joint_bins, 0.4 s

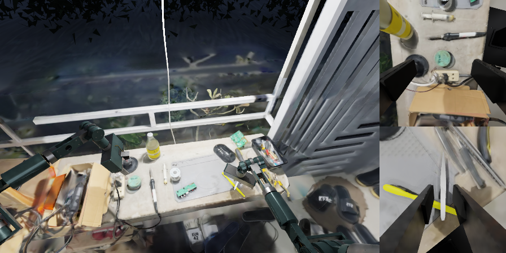R joints -74 97 85 -60 -20 60 44, 591 -261 37, 30 -17 -94, -50 -87 0, 27. L joints -118 -68 136 -81 -45 76 42, 589 307 188, 6 -26 -96, -98 -22 0, 80. Torso joints 168. Base. Camera 107 1 935, 71 0 -71, 0 -100 0

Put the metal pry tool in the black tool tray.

138 122 121 152 134 116 137 73 128 128 128 128 128 128 128 253 128 128 128 128
